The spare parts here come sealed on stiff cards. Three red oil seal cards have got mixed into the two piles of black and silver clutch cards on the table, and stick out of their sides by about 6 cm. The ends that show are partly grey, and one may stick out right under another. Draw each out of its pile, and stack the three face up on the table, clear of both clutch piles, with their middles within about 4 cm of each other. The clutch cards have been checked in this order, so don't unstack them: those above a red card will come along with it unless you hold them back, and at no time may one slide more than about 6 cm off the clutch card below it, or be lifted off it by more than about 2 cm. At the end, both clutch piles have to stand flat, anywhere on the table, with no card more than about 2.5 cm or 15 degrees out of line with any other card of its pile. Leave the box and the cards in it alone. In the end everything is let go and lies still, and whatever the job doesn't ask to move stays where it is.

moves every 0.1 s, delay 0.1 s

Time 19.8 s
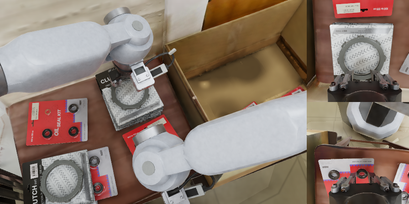C568 R502705286494599513411500455028e579579289 L482708349489598514412497453041e421597291

L499504498
L499504498
L499504498
L499504498
L499504498
L499504498
L499504498
L499504498
L499504498
L499504498
L500493497
L501482495
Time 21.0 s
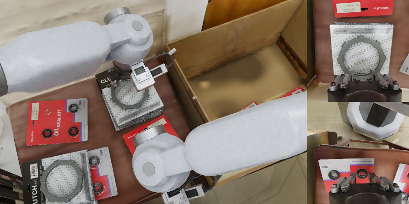C568 R502705286494599513411500454028e579579289 L482708348489598514412496453041e421596291

L498476492
L494477490
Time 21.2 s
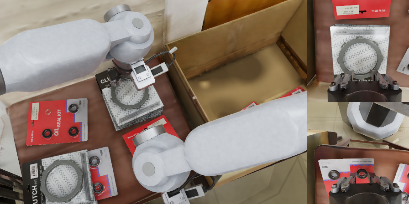C568 R502705286494599513411500454028e579579289 L481704347488598514412496453041e421595290

L482483476499496493500
L474488464499492485500
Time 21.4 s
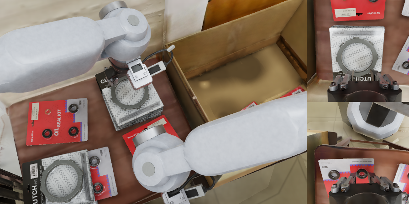C568 R502705286494599513411500454028e579579289 L479700345490599514412498452041e416592287

L468493458499488478500
L471497455498487474500
